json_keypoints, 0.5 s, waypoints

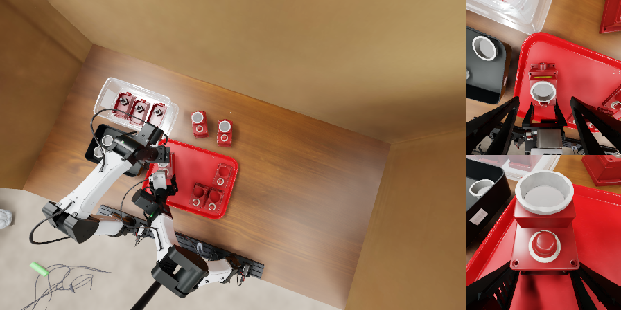R 257 163 24, 66 27 -70, 37 -93 -1, 67. L 337 192 124, -1 0 -100, 35 -94 0, 78. Camera 365 -132 944, 10 4 -99, 34 -94 0
{"right": {"points": [177.8, 131.4, 108.1, 241.1, 203.7, 24.1, 273.1, 123.1, 23.6]}, "left": {"points": [337.8, 192.1, 244.3, 354.2, 146.6, 124.1, 319.9, 238.0, 124.5]}}

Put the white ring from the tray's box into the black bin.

{"right": {"points": [177.8, 131.4, 108.0, 248.7, 184.6, 23.9, 265.5, 142.2, 23.7]}, "left": {"points": [330.6, 190.1, 231.6, 347.8, 144.7, 111.5, 313.3, 236.2, 111.8]}}
